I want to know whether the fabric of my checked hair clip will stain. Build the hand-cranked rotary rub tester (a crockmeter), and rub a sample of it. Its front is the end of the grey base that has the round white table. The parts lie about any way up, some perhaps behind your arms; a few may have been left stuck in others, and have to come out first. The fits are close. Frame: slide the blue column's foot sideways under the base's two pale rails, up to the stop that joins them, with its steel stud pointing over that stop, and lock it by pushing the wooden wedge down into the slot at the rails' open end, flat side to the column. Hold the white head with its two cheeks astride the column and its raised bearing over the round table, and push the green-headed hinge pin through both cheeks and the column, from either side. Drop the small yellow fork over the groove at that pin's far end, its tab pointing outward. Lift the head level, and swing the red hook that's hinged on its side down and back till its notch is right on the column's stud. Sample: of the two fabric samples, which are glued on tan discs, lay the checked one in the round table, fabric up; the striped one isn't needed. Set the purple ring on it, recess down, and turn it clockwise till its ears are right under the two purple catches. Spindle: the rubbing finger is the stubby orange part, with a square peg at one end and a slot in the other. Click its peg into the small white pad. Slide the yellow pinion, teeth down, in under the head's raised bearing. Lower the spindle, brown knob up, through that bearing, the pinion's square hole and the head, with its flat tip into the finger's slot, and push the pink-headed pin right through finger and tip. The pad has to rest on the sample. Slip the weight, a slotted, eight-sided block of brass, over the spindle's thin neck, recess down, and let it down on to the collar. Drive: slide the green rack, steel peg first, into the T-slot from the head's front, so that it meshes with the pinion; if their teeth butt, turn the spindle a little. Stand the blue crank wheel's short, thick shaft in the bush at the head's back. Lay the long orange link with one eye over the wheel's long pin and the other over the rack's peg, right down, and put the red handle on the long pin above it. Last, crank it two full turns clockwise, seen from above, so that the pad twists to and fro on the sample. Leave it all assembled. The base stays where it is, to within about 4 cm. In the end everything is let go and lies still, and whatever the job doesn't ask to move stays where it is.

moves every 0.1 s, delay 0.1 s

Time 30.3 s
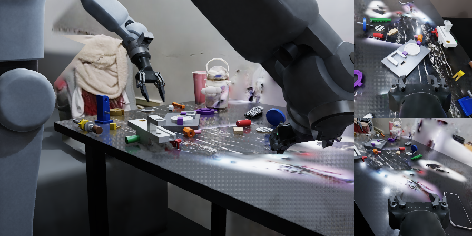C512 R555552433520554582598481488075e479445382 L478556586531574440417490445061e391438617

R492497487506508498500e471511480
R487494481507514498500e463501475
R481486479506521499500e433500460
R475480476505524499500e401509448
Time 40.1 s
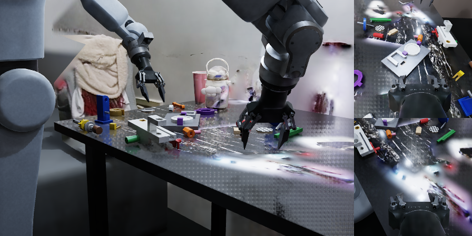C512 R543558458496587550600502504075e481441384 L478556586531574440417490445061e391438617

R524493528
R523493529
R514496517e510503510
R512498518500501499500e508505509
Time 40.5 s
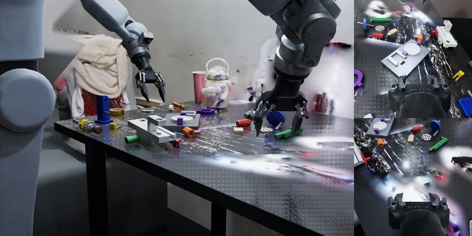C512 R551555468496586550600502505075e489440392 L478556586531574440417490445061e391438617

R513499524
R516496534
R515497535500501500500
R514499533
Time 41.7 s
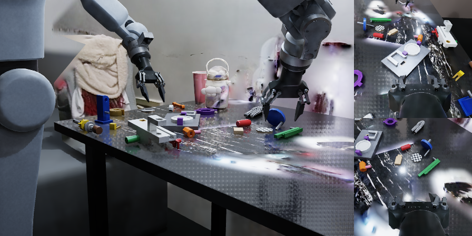C512 R563555501498586550600502501075e505444415 L478556586531574440417490445061e391438617

R505502539
R503501523
R503502520
R504505527
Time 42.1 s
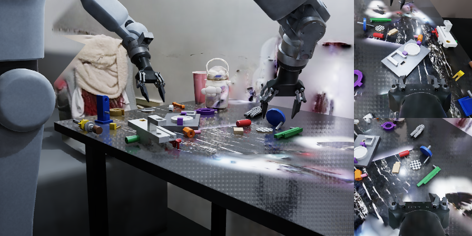C512 R564556512498586550600501501075e508445423 L478556586531574440417490445061e391438617

R501504539500501500500
R501502523
R501503521
R502505526
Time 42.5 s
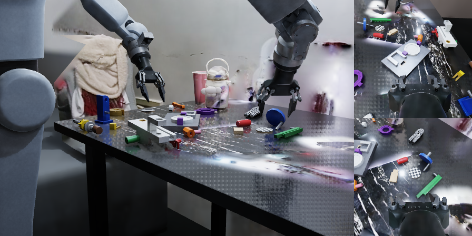C512 R565557523499586550600501500075e510448431 L478556586531574440417490445061e391438617

R498505534e503513523
R499503523e501511515
R500506516
R501507514
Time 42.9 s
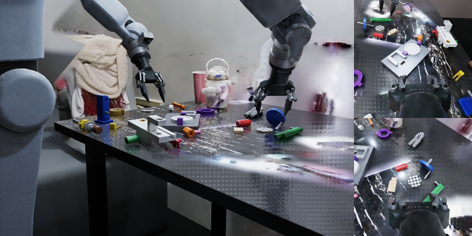C512 R564559534499586551600501501075e511451438 L478556586531574440417490445061e391438617

R499508515
R500506512
R500505509
R500504507
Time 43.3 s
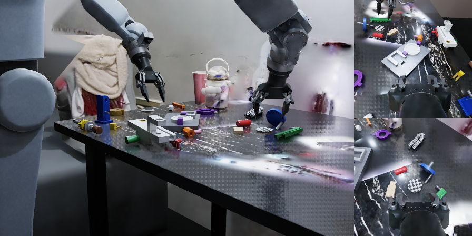C512 R564561539498586551600501501075e511453443 L478556586531574440417490445061e391438617

R500503506
R500503506
R500503507
R500503506
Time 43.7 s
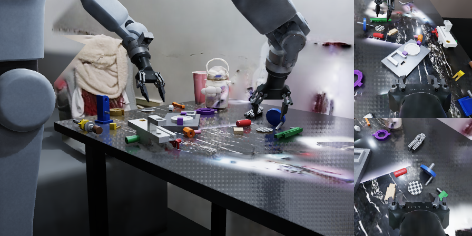C512 R564563542498586551600501501075e511454445 L478556586531574440417490445061e391438617

R500502503
hold
hold
hold
R500506503500501500485
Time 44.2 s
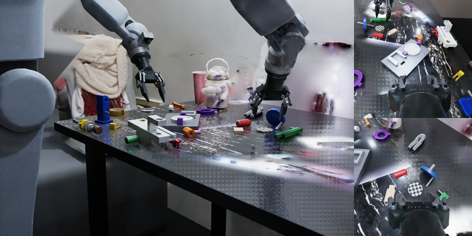C512 R564563543498586551600501501075e511455447 L478556586531574440417490445061e391438617

R500511506500501500485
R498513507500500500489
R500508505
R501506504
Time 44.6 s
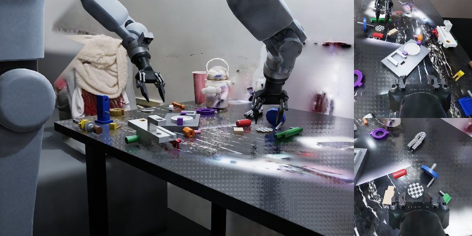C512 R563567545499586550600501500060e511457450 L478556586531574440417490445061e391438617

R500505505
R499505506
R500505506
R500506505
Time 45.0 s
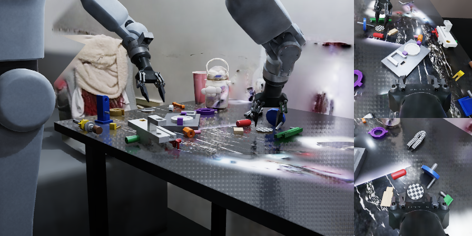C512 R564569547499586550600501500060e510459452 L478556586531574440417490445061e391438617

R499505504
R499502502
hold
hold
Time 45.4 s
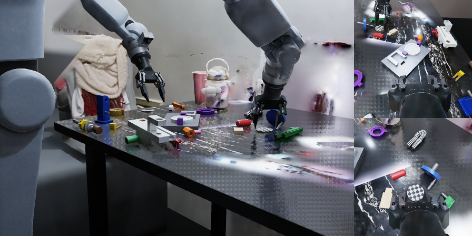C512 R564571547499586550600501500060e510460453 L478556586531574440417490445061e391438617

hold
R500501501
hold
R499503501
R499503501
R499503500
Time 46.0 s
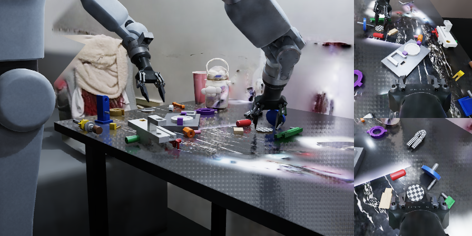C512 R564571548499586551600501500060e510461454 L478556586531574440417490445061e391438617

R500502500
R500503500
R499503501
R499503501501500500500
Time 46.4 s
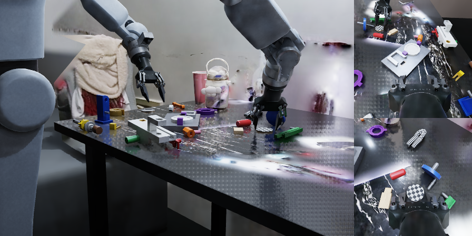C512 R564573548499586551600501500060e510461454 L478556586531574440417490445061e391438617

R500503501
R500502499
R500502499
R499502499
